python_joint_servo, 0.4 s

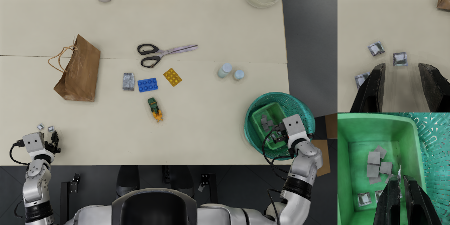R joints 4 -81 -12 23 34 26 48, 247 -435 91, 59 -3 -80, 33 -90 28, 3. L joints 23 48 31 -14 -55 42 -2, 220 365 29, 74 17 -65, 24 -97 1, 36. Camera 163 4 855, 17 -6 -98, 0 -100 6
right.servo_j([0.073, -1.421, -0.216, 0.394, 0.588, 0.459, 0.832])
right.gripper.move(0.003)
left.servo_j([0.393, 0.843, 0.534, -0.253, -0.966, 0.728, -0.027])
left.gripper.move(0.036)

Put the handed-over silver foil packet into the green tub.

right.servo_j([-0.039, -1.377, -0.049, 0.360, 0.513, 0.544, 0.725])
right.gripper.move(0.000)
left.servo_j([0.314, 0.834, 0.432, -0.138, -0.890, 0.657, -0.059])
